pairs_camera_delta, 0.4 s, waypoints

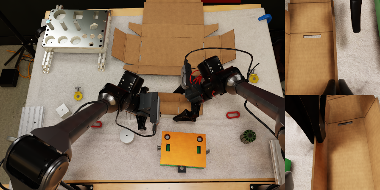R 119 36 847, -69 40 61, 7 -80 60, 99. L 50 66 846, 65 32 68, -6 92 -38, 2. Camera 853, -7 -37 -93

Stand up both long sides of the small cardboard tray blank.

R: position x=+0 y=+20 z=+15 rotation rx=+10.6 ry=+1.5 rz=-1.2 grip=+1 | L: grip=-2
